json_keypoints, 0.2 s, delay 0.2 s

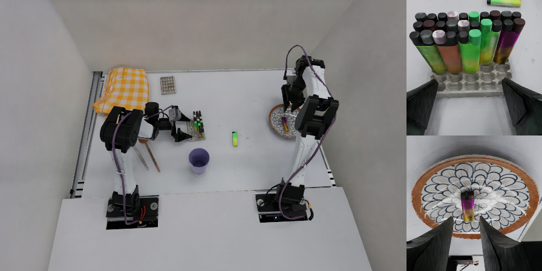R 422 -408 76, 3 3 -100, -2 -100 -3, 33. L 361 74 27, 10 -98 -17, -99 -10 0, 90. Camera -153 38 917, 47 -3 -88, -4 -100 2
{"right": {"points": [418.7, -411.4, 195.9, 422.5, -381.2, 76.8, 421.4, -434.6, 75.2]}, "left": {"points": [349.3, 192.0, 46.9, 306.4, 68.8, 26.9, 415.9, 79.8, 27.0]}}

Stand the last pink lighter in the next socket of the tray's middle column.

{"right": {"points": [419.0, -413.3, 184.6, 421.6, -379.9, 66.1, 420.2, -435.6, 63.5]}, "left": {"points": [345.6, 192.2, 40.9, 304.6, 68.8, 18.6, 413.4, 81.7, 16.3]}}
